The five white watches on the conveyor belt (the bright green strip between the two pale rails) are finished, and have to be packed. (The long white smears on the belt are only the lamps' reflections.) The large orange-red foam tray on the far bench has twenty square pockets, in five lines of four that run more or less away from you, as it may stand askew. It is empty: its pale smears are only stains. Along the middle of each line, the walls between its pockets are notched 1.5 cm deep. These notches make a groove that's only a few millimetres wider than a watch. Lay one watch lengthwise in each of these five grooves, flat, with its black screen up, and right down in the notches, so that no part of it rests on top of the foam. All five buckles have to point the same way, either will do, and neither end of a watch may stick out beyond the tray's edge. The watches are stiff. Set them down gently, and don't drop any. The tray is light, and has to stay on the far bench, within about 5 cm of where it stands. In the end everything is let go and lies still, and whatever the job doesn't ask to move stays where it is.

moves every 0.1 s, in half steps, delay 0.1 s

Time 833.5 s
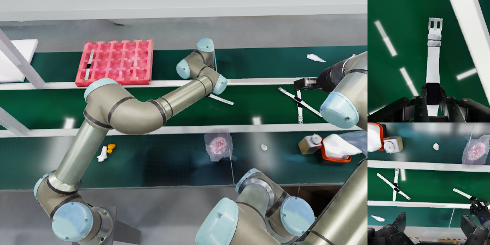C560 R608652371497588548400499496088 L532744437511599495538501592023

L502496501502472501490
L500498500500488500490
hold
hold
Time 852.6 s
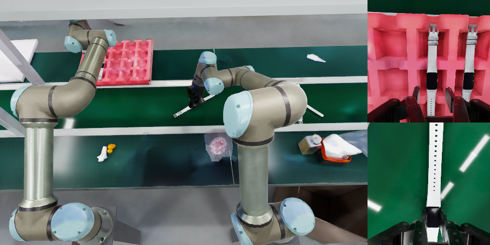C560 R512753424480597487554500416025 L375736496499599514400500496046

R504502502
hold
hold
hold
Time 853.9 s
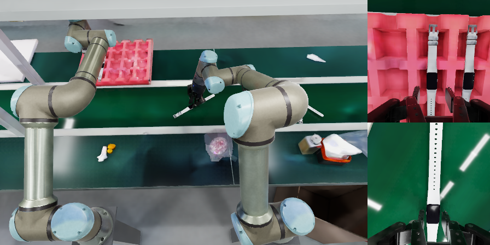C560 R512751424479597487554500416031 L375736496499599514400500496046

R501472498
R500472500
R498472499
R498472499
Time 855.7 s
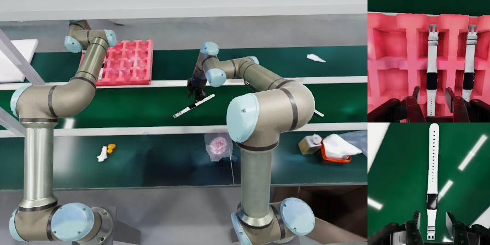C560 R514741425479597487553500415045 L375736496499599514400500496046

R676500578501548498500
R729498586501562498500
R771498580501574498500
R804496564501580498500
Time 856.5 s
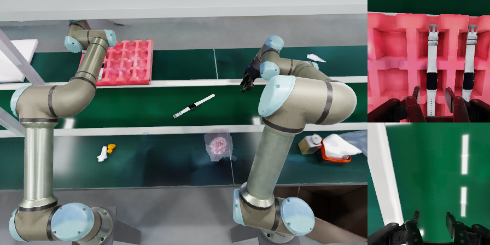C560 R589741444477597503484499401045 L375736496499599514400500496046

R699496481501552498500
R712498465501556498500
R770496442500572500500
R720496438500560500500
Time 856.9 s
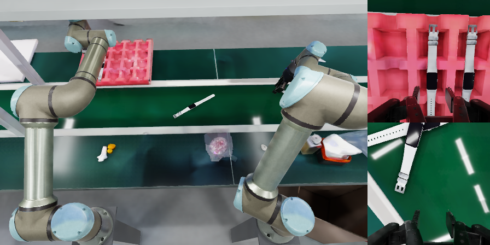C560 R632741440481598511448500415045 L375736496499599514400500496046

R666496442500546500500
R602498462501528498500
R546498481500512500500
R513498495
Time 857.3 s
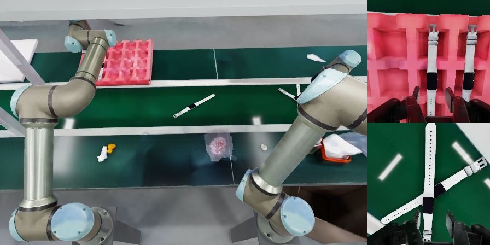C560 R659741431485598516427500431045 L375736496499599514400500496046

R503498499
R504496502
R504496502
R502496501
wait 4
R500506504499500497500
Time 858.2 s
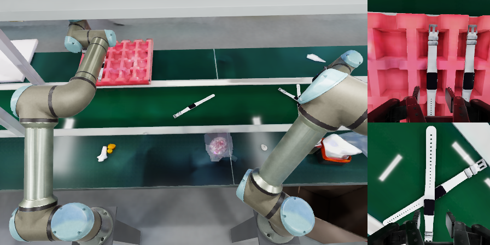C560 R660741431484598516427499432045 L375736496499599514400500496046

R498514510497500497500
R496522514495500496500
R493526512
R494528508497498497500
R495528507
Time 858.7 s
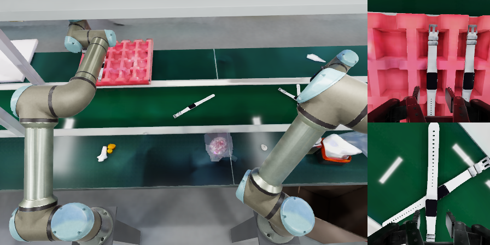C560 R660744433487598514427500432045 L375736496499599514400500496046

R497530503
R496530500
R496530498
R496528498
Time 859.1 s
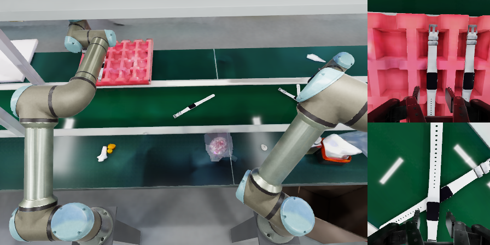C560 R660748433488598514427500431045 L375736496499599514400500496046

R496524498
R496522498
R496516498
R496514498
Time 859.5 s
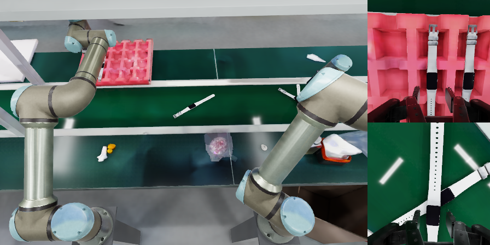C560 R660751433488598514427500431045 L375736496499599514400500496046

R496508498
R496508498
R496506498
R496506498
R497504501500500500460
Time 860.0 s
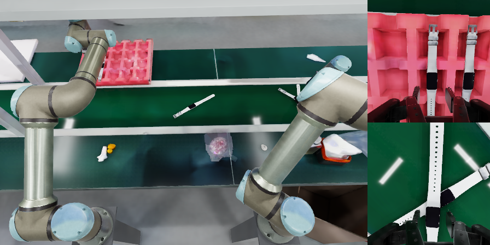C560 R660752433487598514427500431045 L375736496499599514400500496046

R497504501500500500460
R500502500500500500460
R500502500500500500470
R500500500500500500477
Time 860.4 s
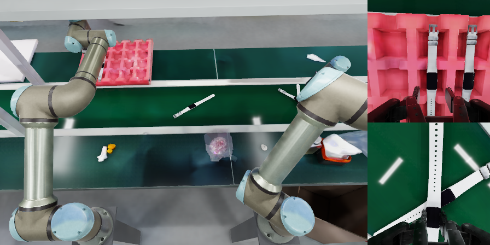C560 R659753433488598514427500431023 L375736496499599514400500496046

R500500500500500500477
R500500500500500500477
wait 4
R500488500
R500478500
R500468500
R503464503
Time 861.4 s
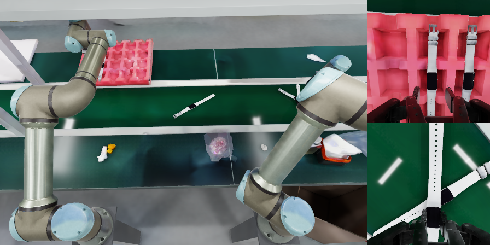C560 R659751433487598513427500431023 L375736496499599514400500496046

R503462503
R503462503
R502462501
R502464501
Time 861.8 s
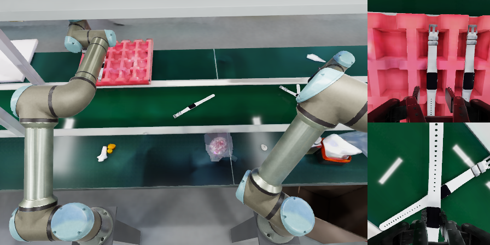C560 R659745433487598513427500431023 L375736496499599514400500496046

R501474503
R503486503
R503494503
R501494503
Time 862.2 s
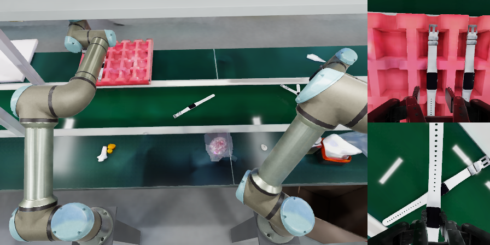C560 R659742433487598513427500431023 L375736496499599514400500496046

R502494501
R502496501
hold
hold
hold
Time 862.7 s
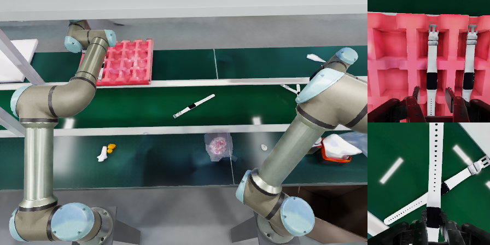C560 R659742433487598514427500431023 L375736496499599514400500496046

hold
R482500505500494500490
R431502518499478502490
R357504531499452502490
R287506537499428502490
R236506528499410502490
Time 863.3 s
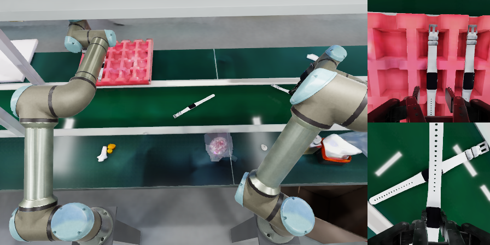C560 R643742437484598510442499419023 L375736496499599514400500496046

R201508508498400504490
R188508483500394504490
R197508458502396505490
R224506437501402507490
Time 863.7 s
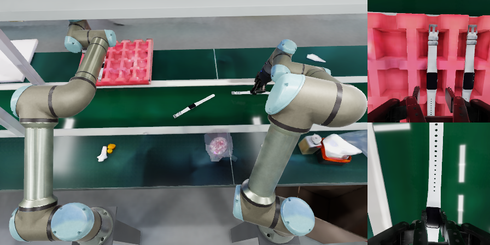C560 R590743438480598498502499400023 L375736496499599514400500496046

R267504428499416506490
R320504432498434505490
R389502453498458504490
R451502476499482502490
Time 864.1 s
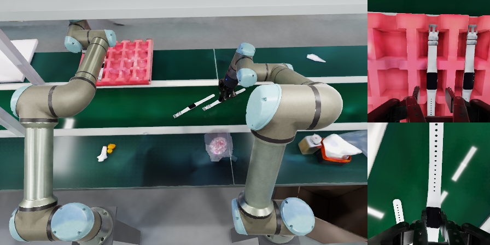C560 R550744426480597488550500414023 L375736496499599514400500496046

R487500494
hold
hold
hold
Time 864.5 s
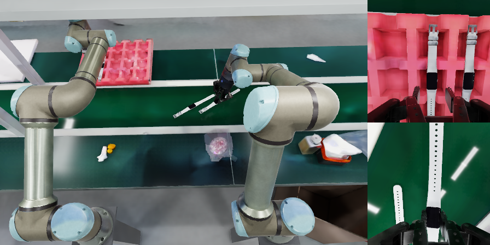C560 R546744424480597487554500416023 L375736496499599514400500496046

hold
R499508502
R499516502499500502490
R499524502
R500526500
R502528501
R503528499
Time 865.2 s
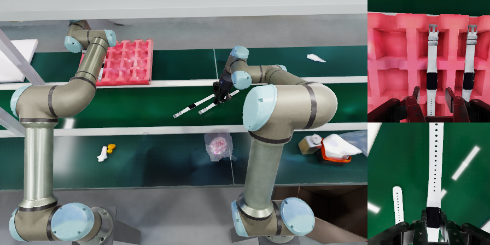C560 R546747425479597487554500416023 L375736496499599514400500496046

R501528498
R501526498
R502522501
R501520498
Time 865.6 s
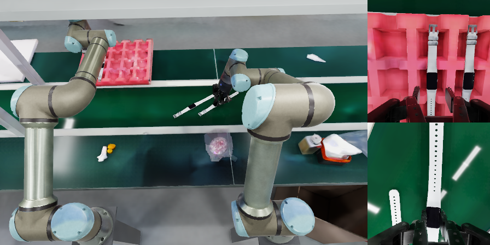C560 R546751425479597487554500416023 L375736496499599514400500496046

R501516498
R501512498
R503508499
R501506498
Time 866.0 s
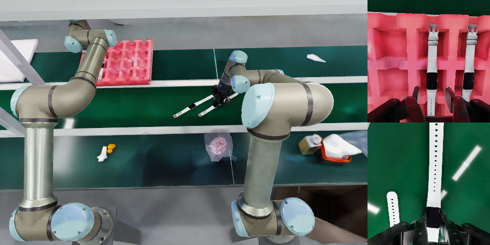C560 R546753425479597487554500416023 L375736496499599514400500496046

R501506498499502502514
R502506501499502502508
R503504499500502500508
hold
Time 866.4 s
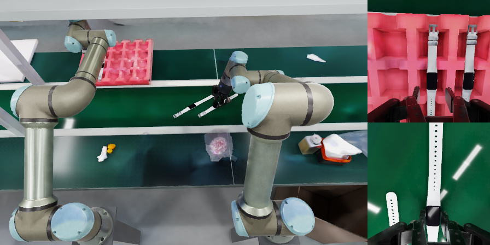C560 R546754425478597486554500416031 L375736496499599514400500496046

hold
hold
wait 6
R500490500
R500480500
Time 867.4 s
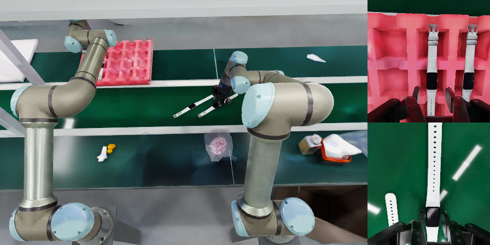C560 R546754425479597487554500416031 L375736496499599514400500496046

R500472500
R499470502
R499470502
R499470502
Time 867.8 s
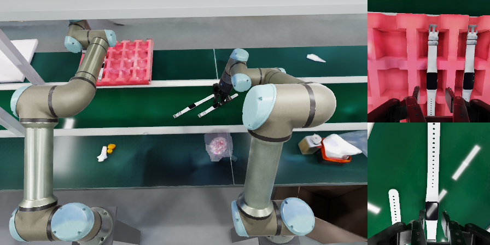C560 R546750424479597487554500416031 L375736496499599514400500496046

R501470503
R501470503
R501470503500500500514
R501470503500500500514
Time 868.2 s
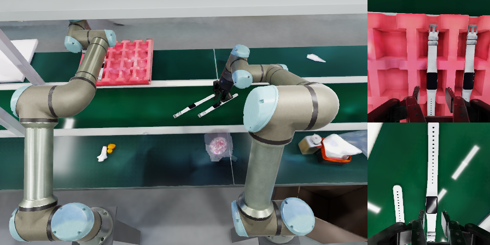C560 R546744424479597487554500416031 L375736496499599514400500496046

R501480503500500500514
R499492502
hold
hold
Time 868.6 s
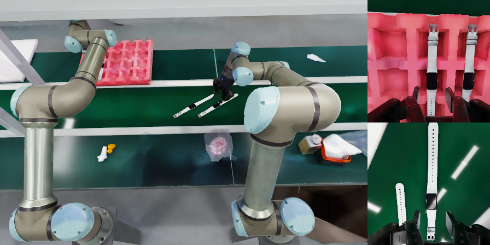C560 R546741425479597487553500415045 L375736496499599514400500496046

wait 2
R505500502500502500500
R516500507500510500500
R536502514499520497500
R557504519500532496500
R575504522499542493500
R592504525499552493500
